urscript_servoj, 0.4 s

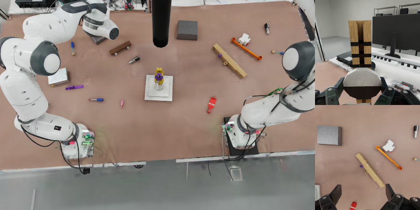R joints 1 2 -3 -91 1 93 2, 573 -532 459, -1 0 -100, -4 -100 0, 83. L joints -17 26 -8 -106 103 119 -132, 752 408 288, 78 58 -23, 59 -81 0, 68. Camera -177 11 1164, 29 -1 -96, -6 -100 0
servoj([0.0178, 0.0288, -0.0447, -1.5862, 0.0145, 1.6273, 0.0394]) # right
rq_move(2) # right
servoj([-0.2930, 0.4521, -0.1333, -1.8587, 1.8003, 2.0837, -2.2957]) # left
rq_move(47) # left

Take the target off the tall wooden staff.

servoj([-0.2900, 0.4528, -0.1367, -1.8461, 1.7668, 2.0897, -2.2693]) # left
rq_move(169) # left
